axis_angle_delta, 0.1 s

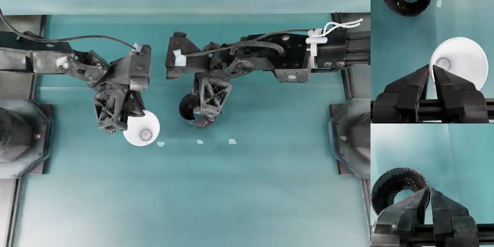R 101 -11 96, 6 41 -91, 99 -14 0, 2. L 40 107 123, -18 -49 -86, -98 1 20, 2. Camera -139 4 690, 26 1 -97, 0 -100 -1

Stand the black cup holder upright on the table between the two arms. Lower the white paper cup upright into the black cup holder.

right position: -2.8 -0.4 -0.6; rotation: -0.03 0.00 1.00 2.0; gripper: 0.0
left position: 0.1 -0.1 2.0; rotation: -0.80 -0.12 0.59 0.9; gripper: 0.0
